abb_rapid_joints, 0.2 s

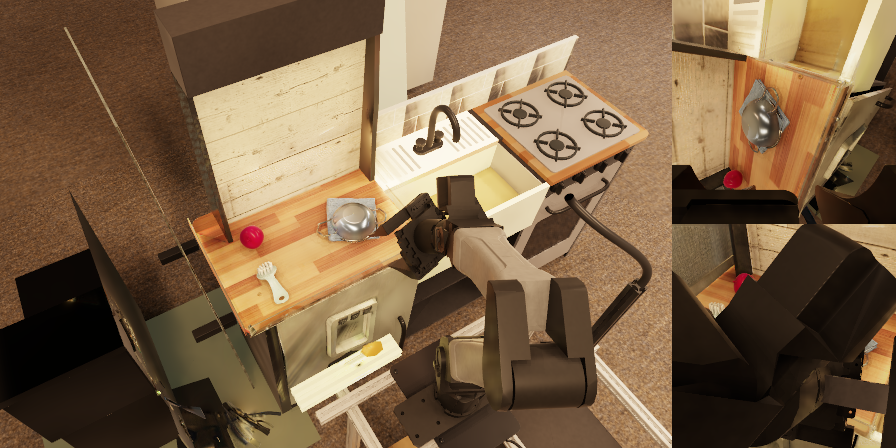R joints -28 63 27 -16 -21 57, 266 -31 71, 68 5 -73, -71 -20 -67, 65. Camera -165 321 860, 53 -31 -79, -50 -86 0
MoveAbsJ [-27.6,62.7,27.1,-16.3,-21.0,57.0], vmax, fine, tool0;
g_MoveTo 64.8;

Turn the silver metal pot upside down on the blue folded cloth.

MoveAbsJ [-27.4,61.2,28.0,-9.6,-20.9,57.2], vmax, fine, tool0;
g_MoveTo 65.4;
